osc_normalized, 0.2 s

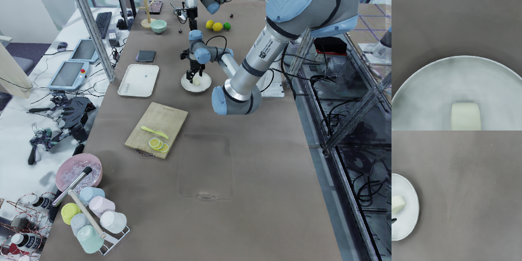R 449 -267 174, -9 34 -93, 23 -90 -36, 87. L 425 14 40, 0 0 -100, -65 -76 0, 88. Camera 380 1120 1014, 3 -58 -81, -100 -4 0

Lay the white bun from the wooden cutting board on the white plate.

[0.000, 0.000, 0.000, 0.000, 0.000, 0.000, -1.00, 0.000, 0.001, 0.066, 0.000, 0.000, 0.000, -0.99]
